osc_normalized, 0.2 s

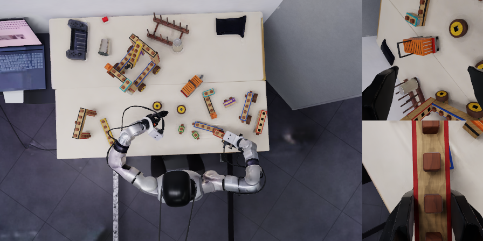R 189 -268 89, 24 43 -87, 86 -51 -2, 31. L 325 57 237, 30 -66 -69, -37 58 -72, 71. Camera 240 -24 1505, 5 -1 -100, -9 -100 0

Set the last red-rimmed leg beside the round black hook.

[0.070, -0.173, -0.225, 0.004, 0.017, -0.300, 1.00, 0.000, 0.000, 0.000, 0.000, 0.000, 0.000, -0.73]
